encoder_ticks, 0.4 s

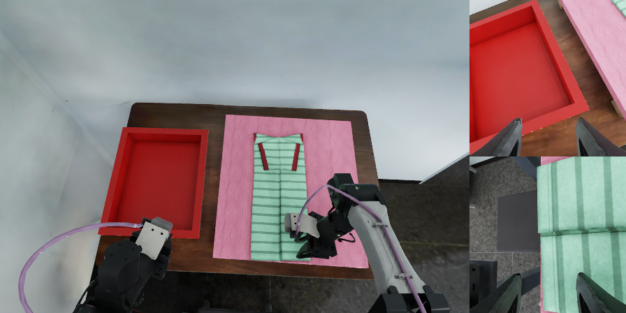R joints 5 99 75 -85 -32 -85, 231 -139 152, -32 51 -80, 93 1 -36, 40. L joints -11 37 47 -51 0 10, 220 209 244, 75 -14 -65, -29 -95 -14, 39. Camera 101 24 951, 43 3 -90, 7 -100 0
2104,3174,2905,1079,1680,1077,40,1925,2466,2585,1471,2049,2164,39

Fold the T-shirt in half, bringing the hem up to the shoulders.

2103,3184,2892,1045,1667,1063,40,1925,2466,2585,1471,2049,2164,40
